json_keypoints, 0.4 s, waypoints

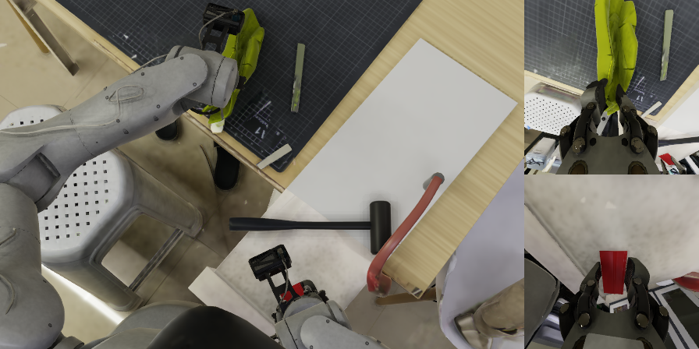R 259 -24 22, 14 19 -97, 88 -46 4, 43. L 512 331 92, 35 14 -93, 36 -93 0, 13. Camera 205 15 1218, 17 13 -98, 60 -80 0
{"right": {"points": [241.4, -46.1, 138.5, 231.1, -9.3, 20.5, 286.4, -38.3, 23.2]}, "left": {"points": [470.4, 314.4, 203.0, 518.2, 315.3, 91.7, 506.2, 346.0, 91.7]}}

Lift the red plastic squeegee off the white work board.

{"right": {"points": [241.8, -45.0, 138.8, 235.7, -11.6, 20.7, 281.8, -36.0, 23.0]}, "left": {"points": [469.5, 313.8, 204.5, 516.1, 320.7, 93.6, 508.8, 339.3, 93.5]}}
